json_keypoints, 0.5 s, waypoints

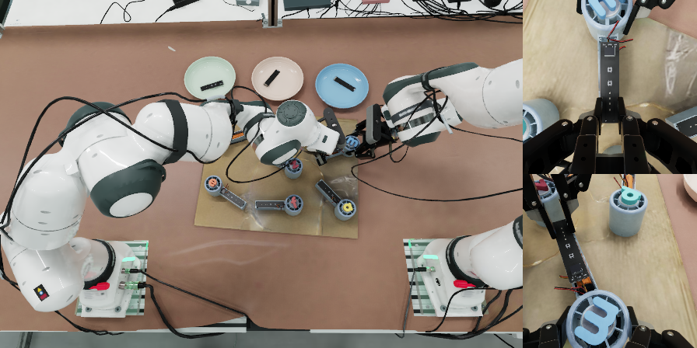R 390 -256 38, 8 61 -78, 99 -12 1, 60. L 351 -149 68, 11 -35 -93, -95 -30 0, 20. Camera -68 26 1037, 34 2 -94, -1 -100 -3
{"right": {"points": [380.0, -330.0, 132.4, 350.4, -251.4, 37.8, 429.7, -261.2, 38.6]}, "left": {"points": [337.4, -106.7, 179.9, 331.8, -154.6, 68.3, 369.4, -142.7, 68.2]}}

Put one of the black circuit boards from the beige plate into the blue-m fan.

{"right": {"points": [379.4, -330.9, 125.7, 368.5, -254.9, 31.3, 407.9, -259.6, 31.4]}, "left": {"points": [341.9, -118.9, 169.1, 345.8, -163.9, 57.5, 365.0, -157.7, 57.5]}}
